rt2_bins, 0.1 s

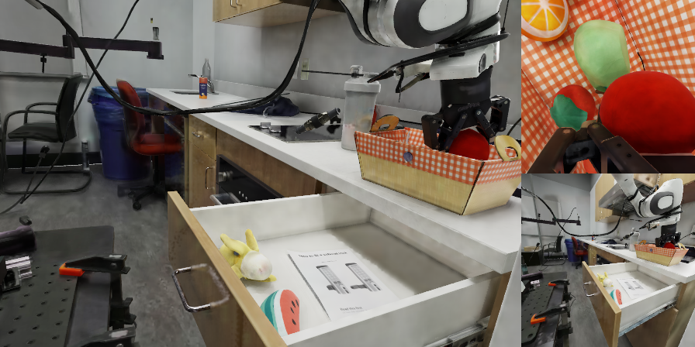R 803 -29 78, 34 6 -94, 91 -28 31, 69. Camera 227 -467 207, 36 89 -28, 93 -36 6

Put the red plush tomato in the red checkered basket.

0 129 128 126 128 128 128 173
